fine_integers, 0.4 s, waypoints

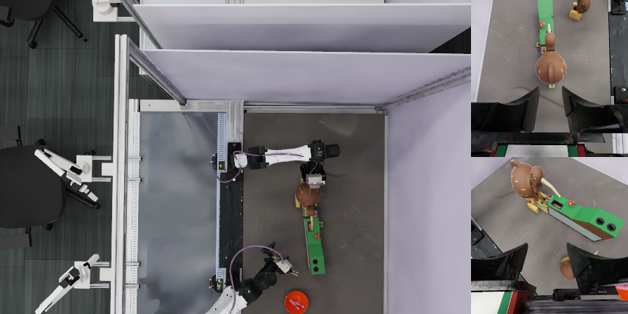R 223 -104 182, 62 64 -46, 68 -73 -9, 89. L 353 226 222, 7 -82 -56, -100 -7 -1, 47. Camera 56 289 2009, -3 2 -100, 100 1 -3
22266,-10364,18181,-22113,-8047,-12975,8858,35314,22631,22180,17010,-15926,9094,4741

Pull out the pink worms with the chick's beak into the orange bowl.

22755,-9436,19130,-20185,-9556,-14201,8856,35274,22627,22180,16935,-16048,9163,4812
